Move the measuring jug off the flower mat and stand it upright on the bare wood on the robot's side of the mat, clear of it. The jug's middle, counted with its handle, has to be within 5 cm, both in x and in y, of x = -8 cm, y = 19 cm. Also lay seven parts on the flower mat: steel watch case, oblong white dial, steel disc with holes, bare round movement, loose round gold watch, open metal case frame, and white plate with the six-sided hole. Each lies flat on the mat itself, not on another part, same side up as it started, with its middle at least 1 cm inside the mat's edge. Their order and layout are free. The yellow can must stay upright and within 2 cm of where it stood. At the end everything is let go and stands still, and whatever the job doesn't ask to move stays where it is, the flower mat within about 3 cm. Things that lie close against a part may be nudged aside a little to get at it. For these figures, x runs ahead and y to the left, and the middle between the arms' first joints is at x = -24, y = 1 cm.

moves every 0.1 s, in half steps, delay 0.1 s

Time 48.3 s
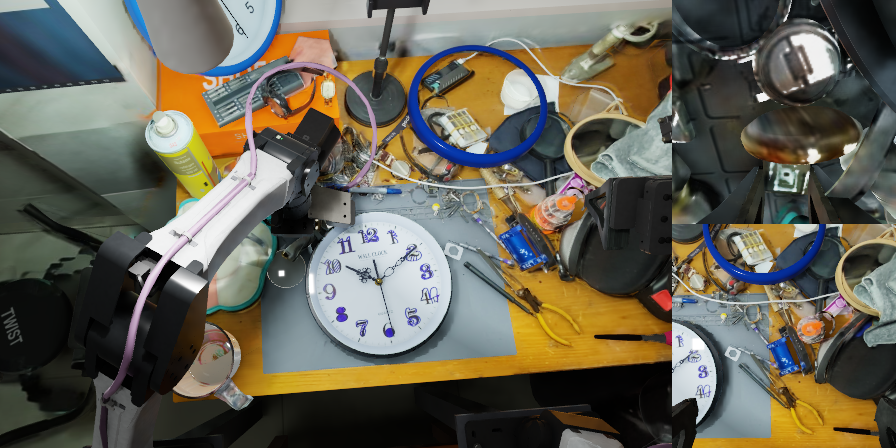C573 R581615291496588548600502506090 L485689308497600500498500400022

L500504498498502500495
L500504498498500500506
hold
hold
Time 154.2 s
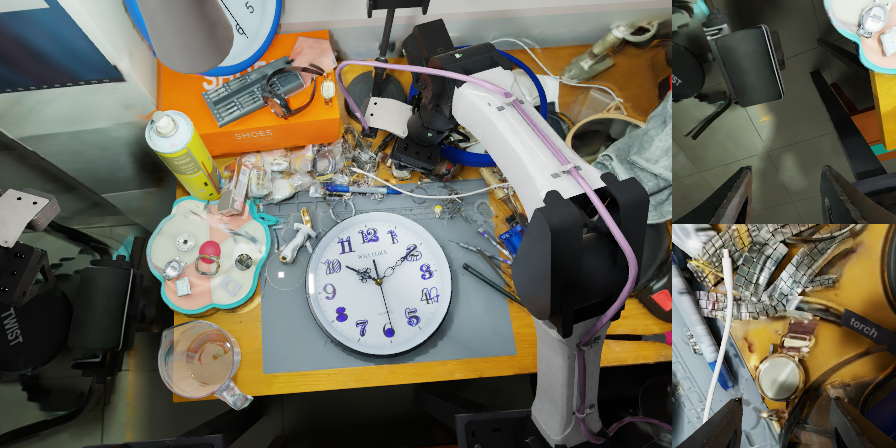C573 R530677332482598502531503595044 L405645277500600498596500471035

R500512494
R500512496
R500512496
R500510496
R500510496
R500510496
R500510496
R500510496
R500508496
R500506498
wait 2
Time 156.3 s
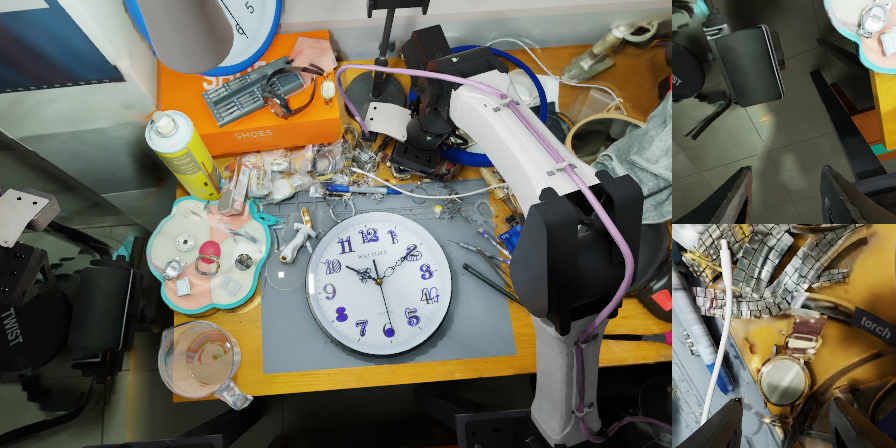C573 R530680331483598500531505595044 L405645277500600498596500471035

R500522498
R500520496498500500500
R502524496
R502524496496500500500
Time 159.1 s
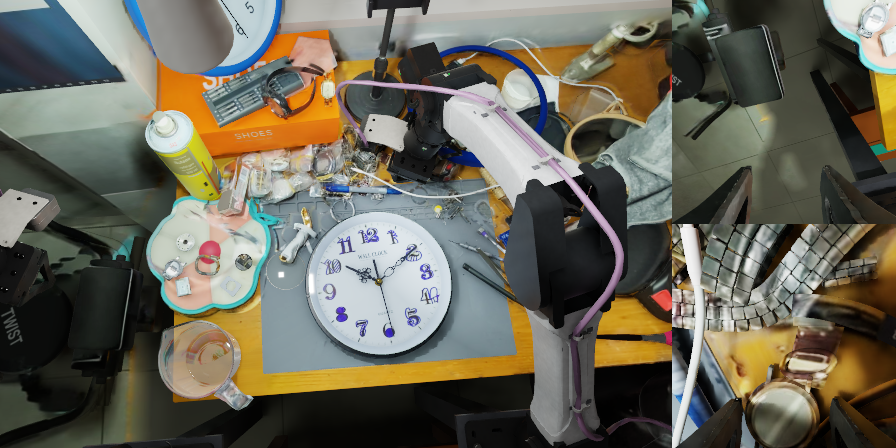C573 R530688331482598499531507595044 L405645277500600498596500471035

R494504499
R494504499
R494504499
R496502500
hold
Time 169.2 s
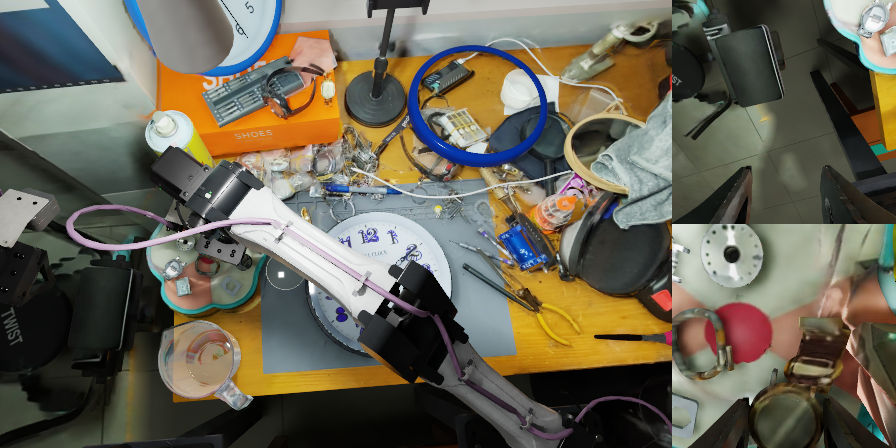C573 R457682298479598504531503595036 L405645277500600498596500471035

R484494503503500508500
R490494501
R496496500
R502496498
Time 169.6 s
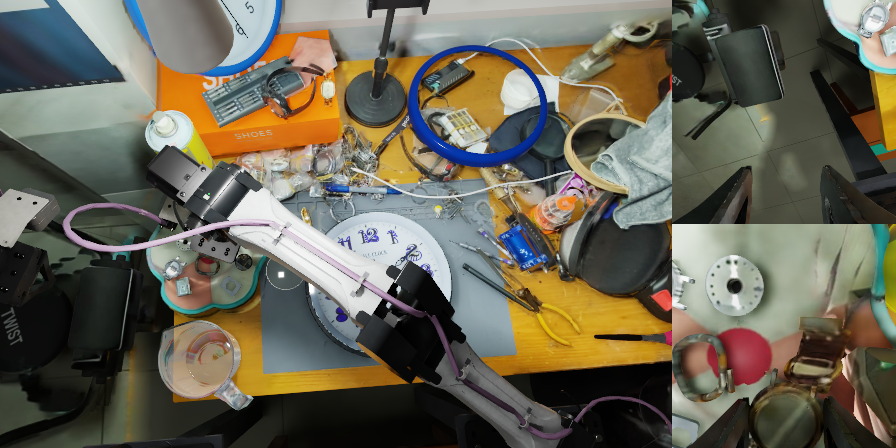C573 R454681299475597505531503595036 L405645277500600498596500471035

R506498498
R506496498
R506496498
R504492500
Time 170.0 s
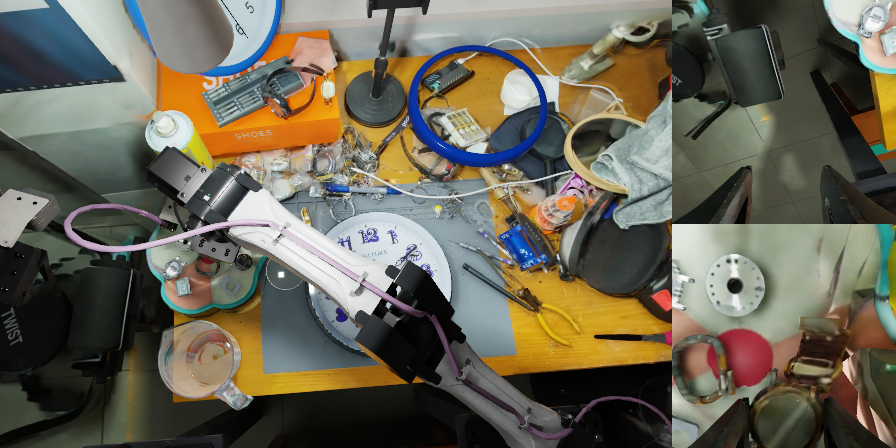C573 R454682299475597505531503595036 L405645277500600498596500471035

R502492500
R500490500
R500486502
R500488502
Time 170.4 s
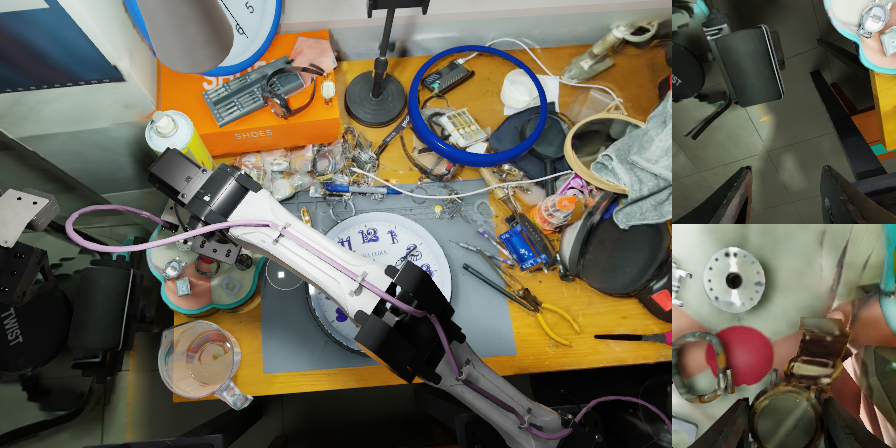C573 R455683299476597504531503595036 L405645277500600498596500471035

R500488502
R500488502
R500488502
R500490500
R500494500
hold
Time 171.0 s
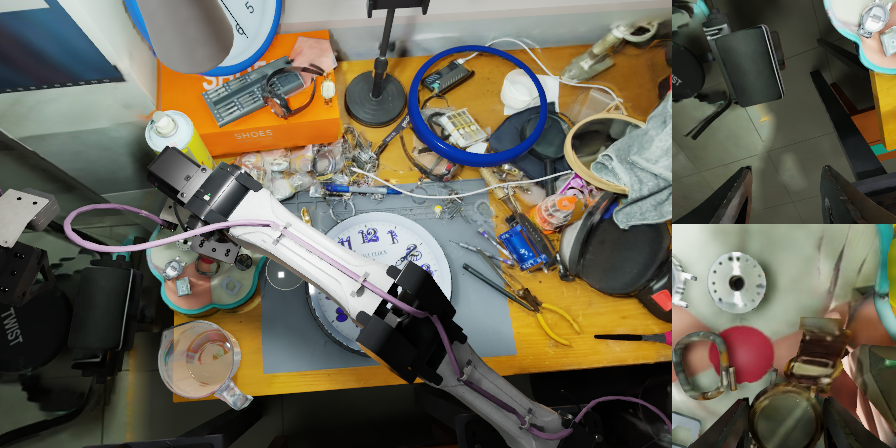C573 R454681299475597505531503595036 L405645277500600498596500471035

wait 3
R500508500
R500514500
R500520500
R498522502
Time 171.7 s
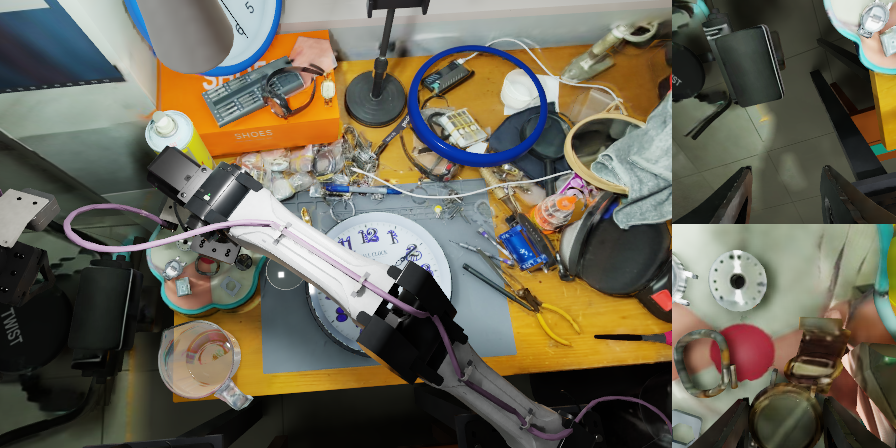C573 R455682299476597504531503595036 L405645277500600498596500471035

R494516504
R491512507
R491506507
R491498509502500506500
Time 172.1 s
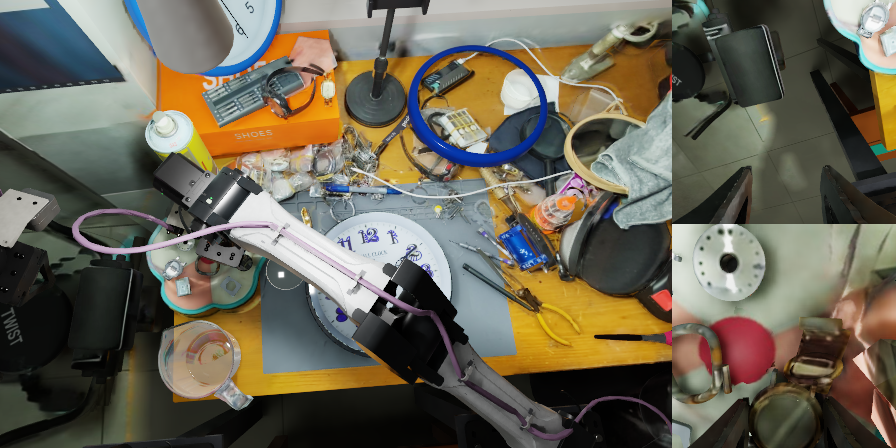C573 R456685298478597503531504595036 L405645277500600498596500471035

R491496507502500506514
R491498507502500504507
R493498507
R493498507
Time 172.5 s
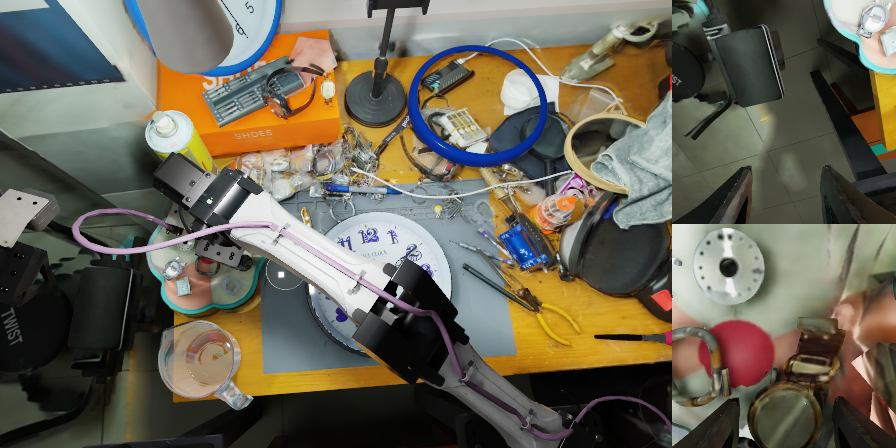C573 R456685298477597504531504595045 L405645277500600498596500471035

R493498507
R492498505
R494500504
R500490502
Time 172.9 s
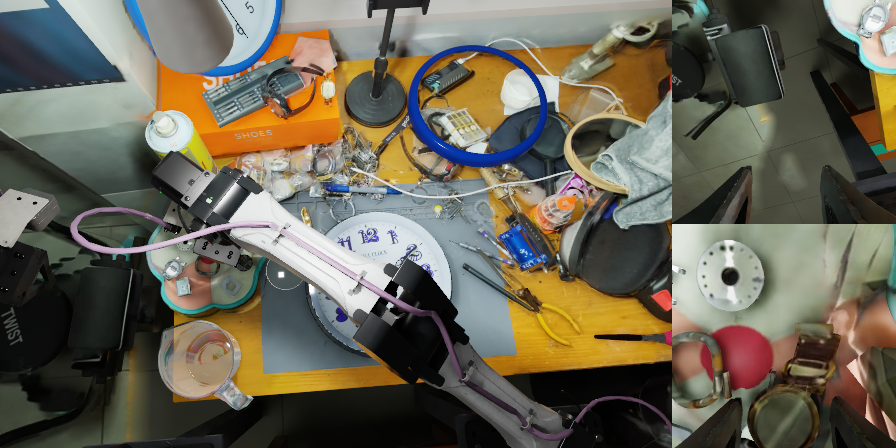C573 R455684299476597505531503595044 L405645277500600498596500471035

R504478500
R510460497
R515450493
R529438490496500494500
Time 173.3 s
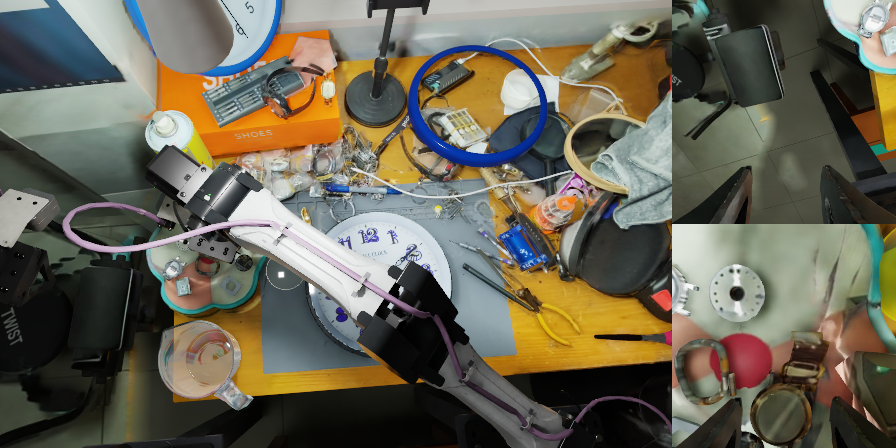C573 R453679300473596506531502595044 L405645277500600498596500471035

R541434489496500494500
R571458486493500493495
R594474494495500492495
R605488503498500496491
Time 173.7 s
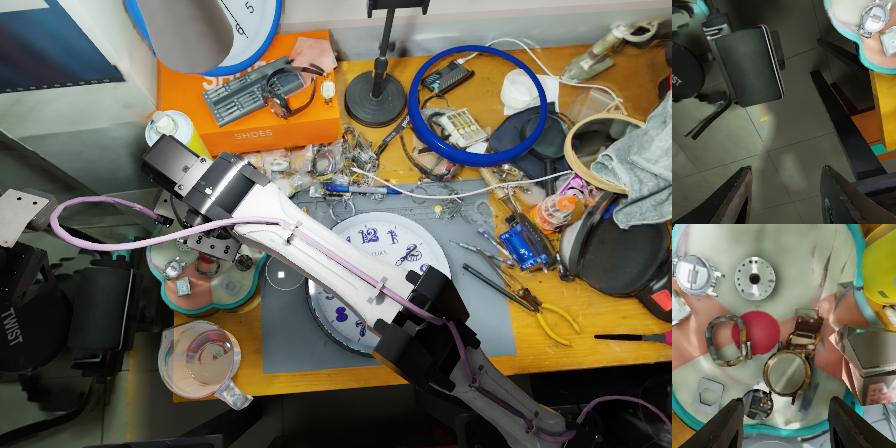C573 R459671297475597504531504595041 L405645277500600498596500471035

R564492517502498502491
R554500526504502504491
R556504525504504502491
R580510521500508496491
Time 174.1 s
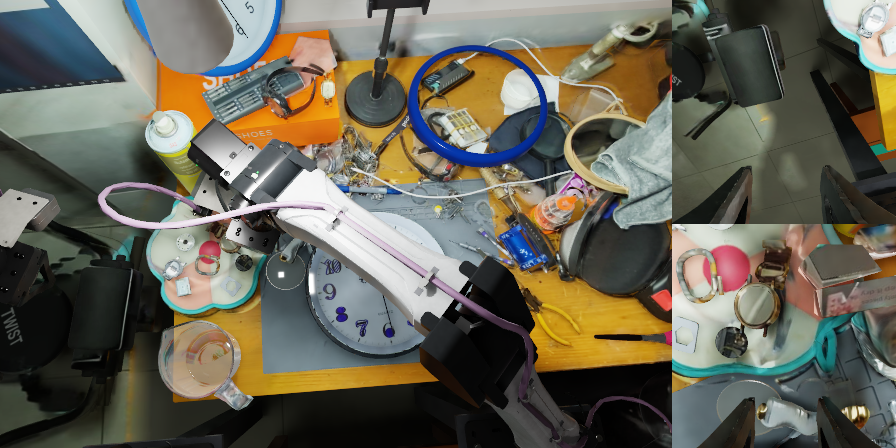C573 R472669299476597505533504594029 L405645277500600498596500471035

R564500521502508498491
R565496529502508500491
R570500526502508498491
R584506525500508496492
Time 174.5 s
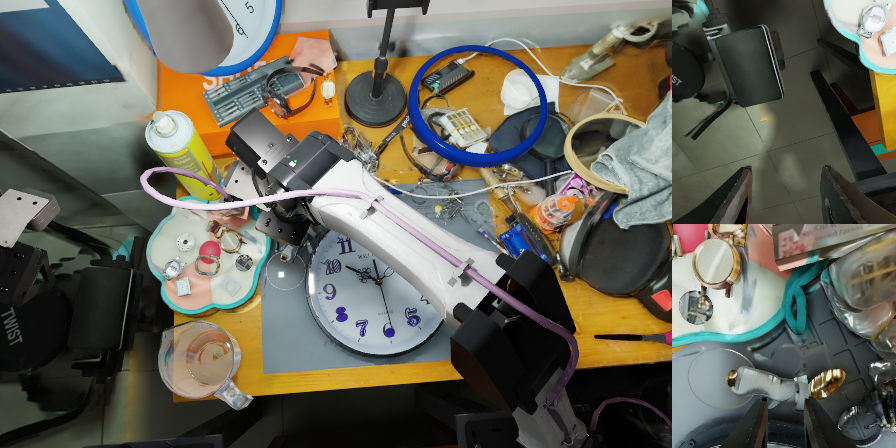C573 R482669303477597506539503592016 L405645277500600498596500471035

R570506522500506496494
R570504524500506496495
R572504524500506496495
R586506523500508494495
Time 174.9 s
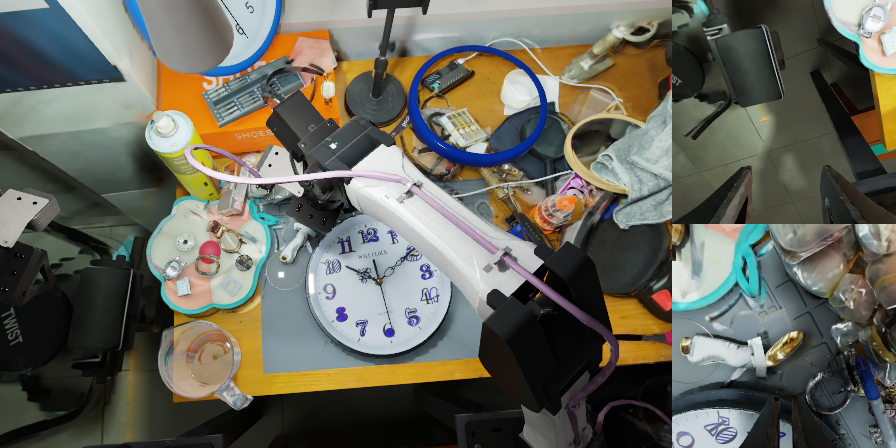C573 R493669308478597508544503590003 L405645277500600498596500471035

R570506518500506494500
R572506520500508494500
R574508520500508494500
R586510521497510492506
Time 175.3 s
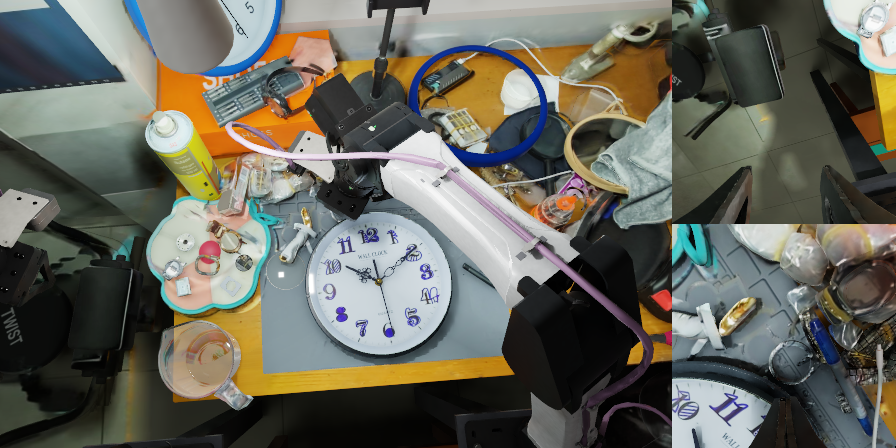C573 R503668312479597509549502587000 L405645277500600498596500471035

R574508518498508494500
R565516515498506494500
R555526505498504494500
R550532504497504492500
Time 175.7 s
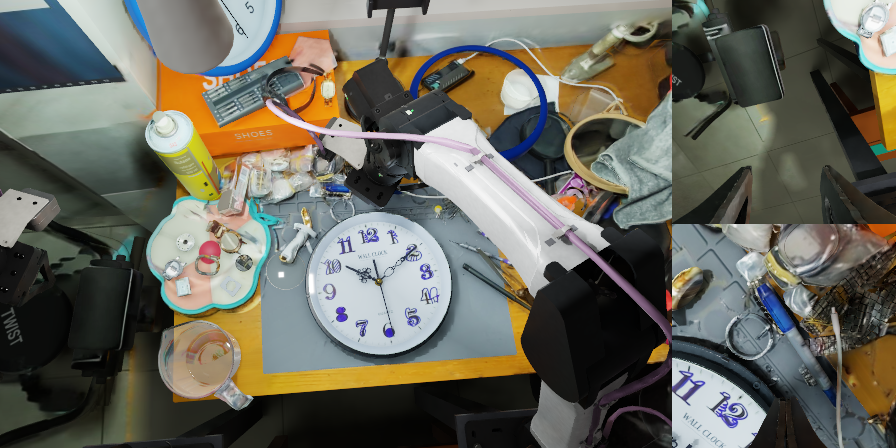C573 R513669317481598510555502584000 L405645277500600498596500471035

R547530504498504494500
R539522505500504494500
R528524502
R520526496
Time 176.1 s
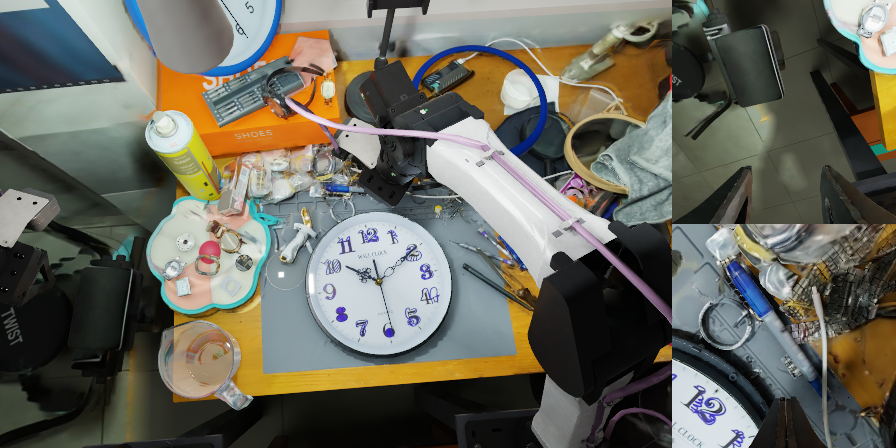C573 R518672318482598510557502582000 L405645277500600498596500471035

R518530495
R520534494498498494500
R520534494496498494500
R522536494496500494500
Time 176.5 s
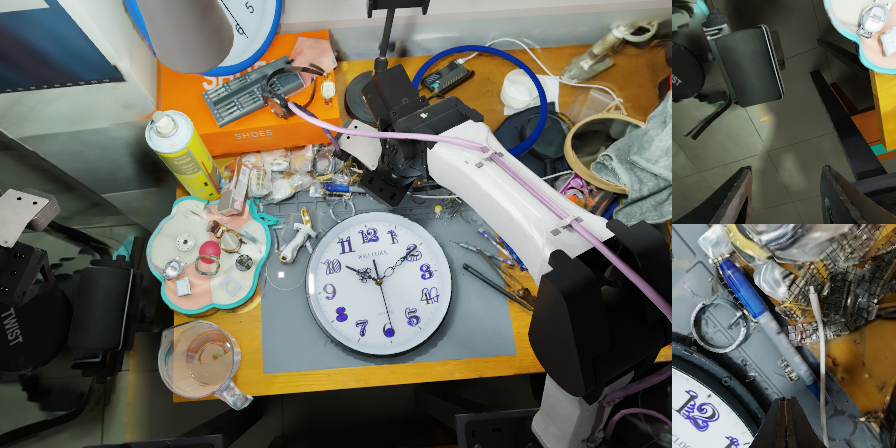C573 R518674318482598511557501582000 L405645277500600498596500471035

R521536492496500494500
R519536490494500495500
R517530491494498495500
R515526491496498494500
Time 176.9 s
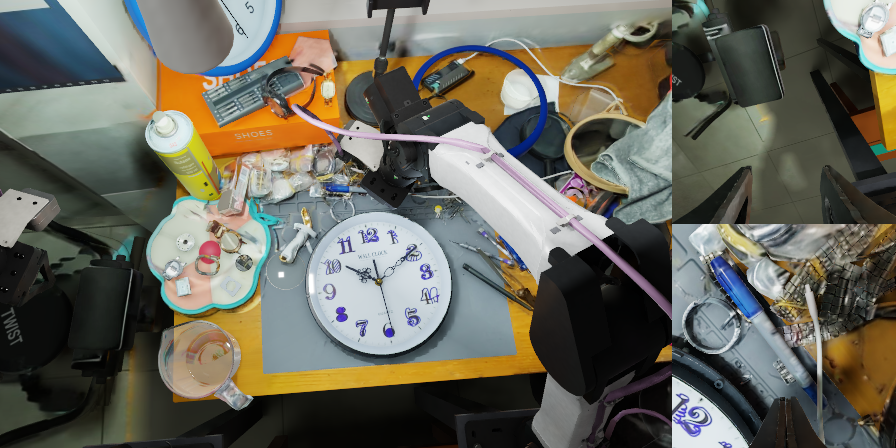C573 R519675319481597512557501582000 L405645277500600498596500471035

R517526491494500495500
R517528489493500493500
R515524489494500495500
R511520491494500495500
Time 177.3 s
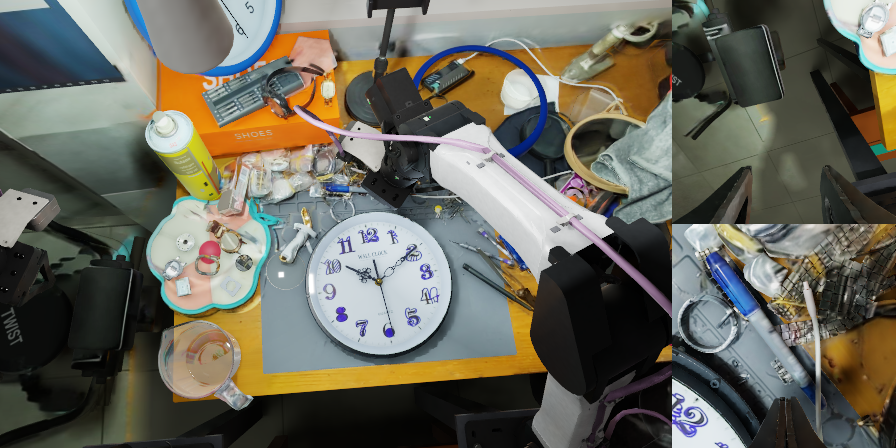C573 R520676319482598512557501582000 L405645277500600498596500471035

R507518493496500496500
R506512496
R504508496
R502504498
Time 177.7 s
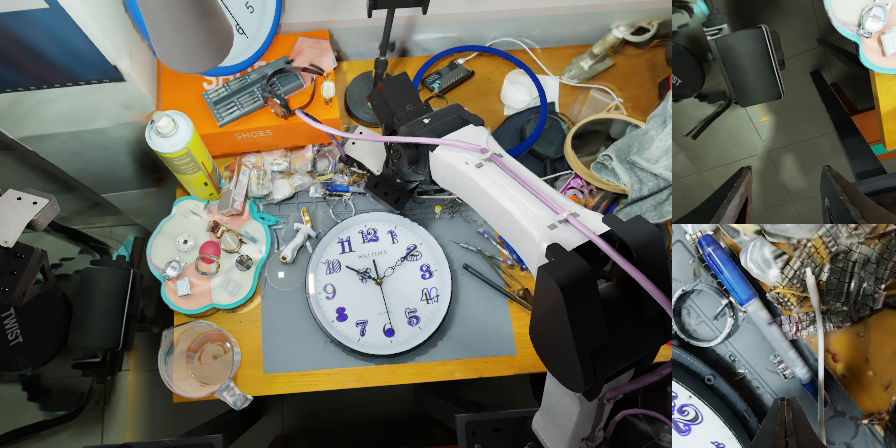C573 R521678318483598510557501582000 L405645277500600498596500471035

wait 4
R500510500
R500518500
R498526500
R498528502
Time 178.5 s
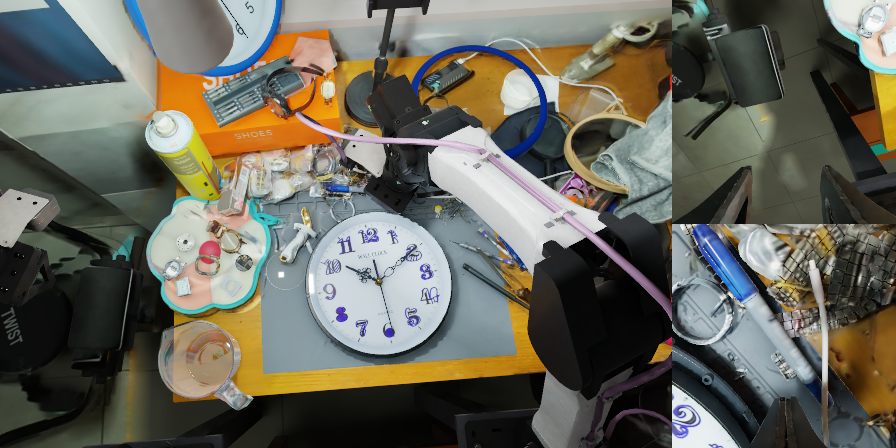C573 R521680317484598509557502582000 L405645277500600498596500471035

R497524506
R495520508
R497512514
R500504518
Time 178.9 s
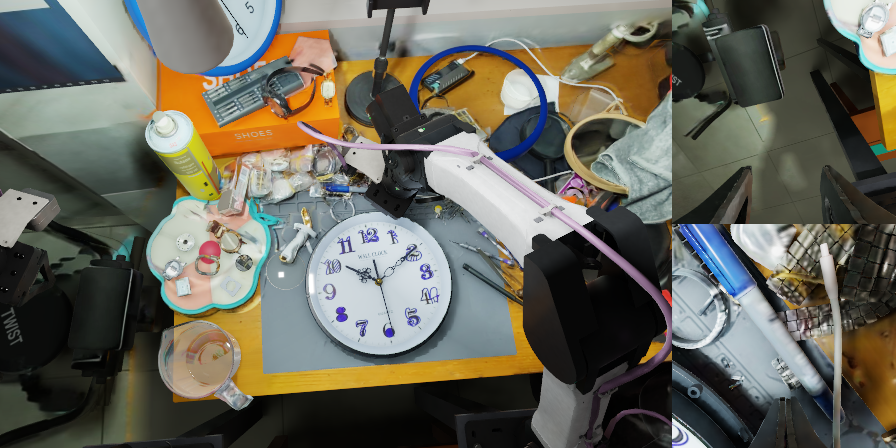C573 R522684317485598508557502582000 L405645277500600498596500471035

R502500520
R502496520
R500492522
R498488524
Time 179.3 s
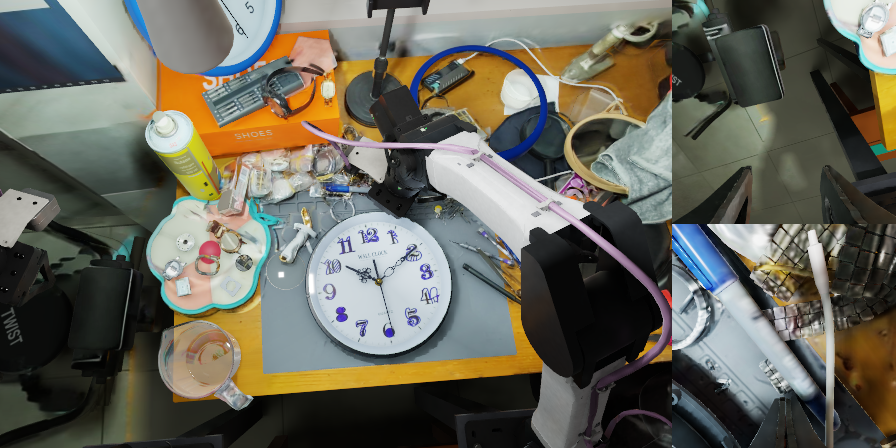C573 R523686317485599507557503582000 L405645277500600498596500471035

R498486526506498503500
R498486528504498504500
R498488526
R500490526
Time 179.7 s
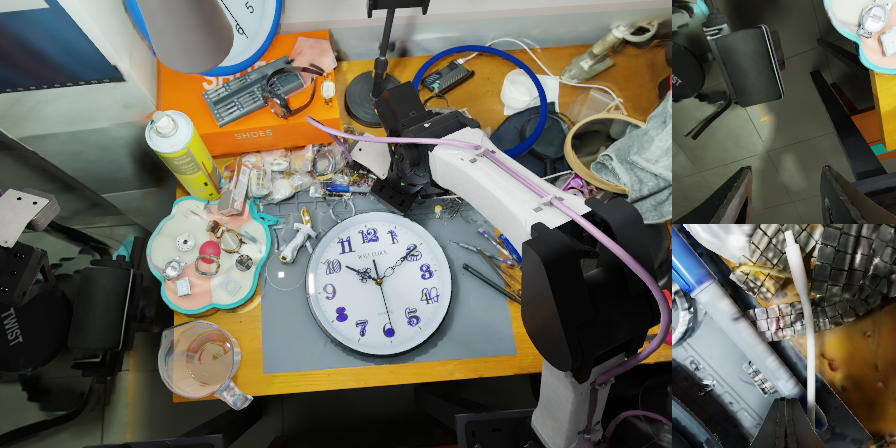C573 R524686320485599508557502582000 L405645277500600498596500471035

R502490522
R502492520
R500492520
R500492520
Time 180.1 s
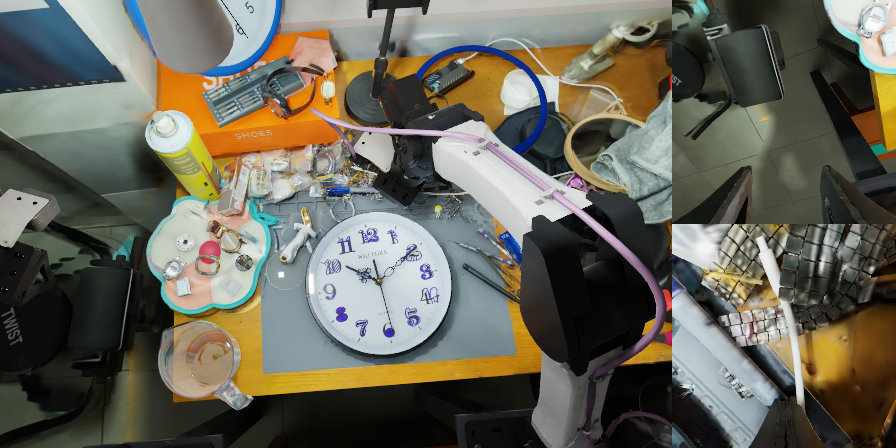C573 R526686322485598509557502582000 L405645277500600498596500471035

R500492518
R501492518
R497490516
R493488515
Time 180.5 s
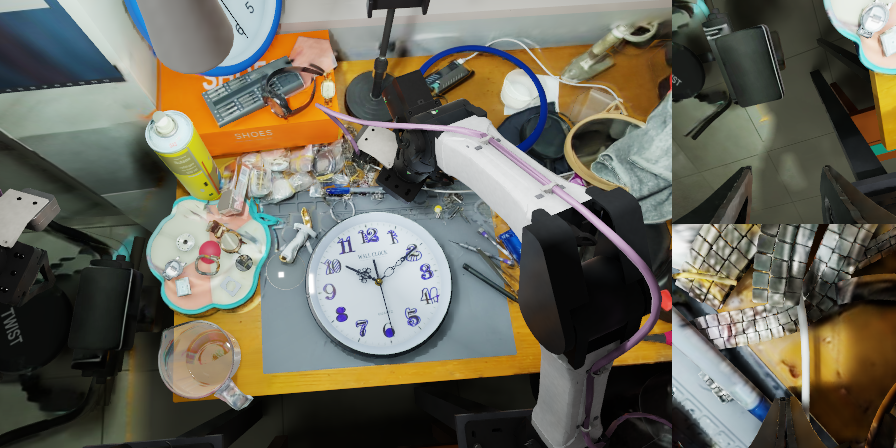C573 R527687324485599509557502582000 L405645277500600498596500471035

R491486511
R491486509
R491486509
R491486509
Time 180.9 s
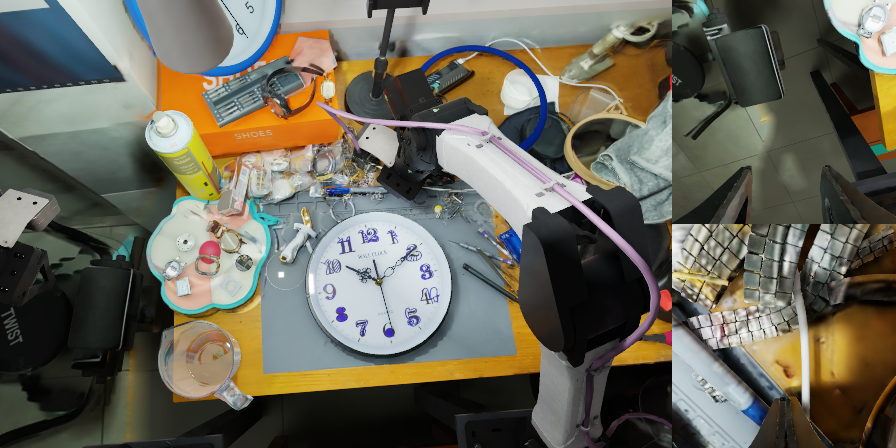C573 R527687325485599508557501582000 L405645277500600498596500471035

R491488507
R494494502
R496498500
hold
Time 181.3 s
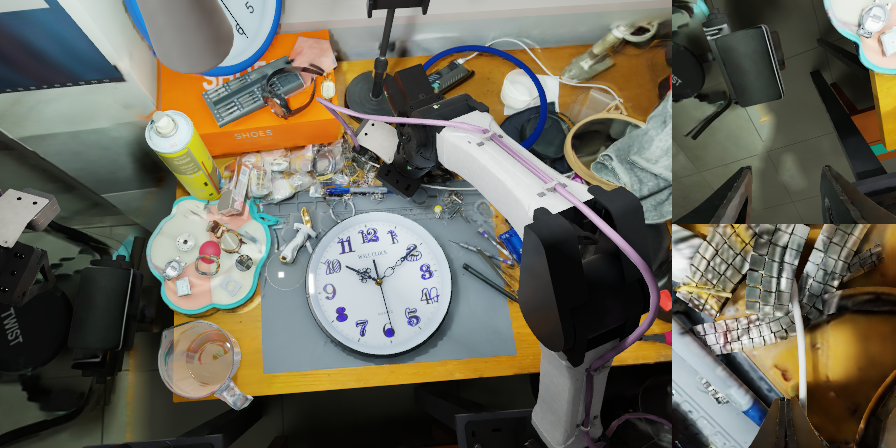C573 R526686325484598509557502582000 L405645277500600498596500471035

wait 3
R498486498
R498474496
R496460494
R493450493
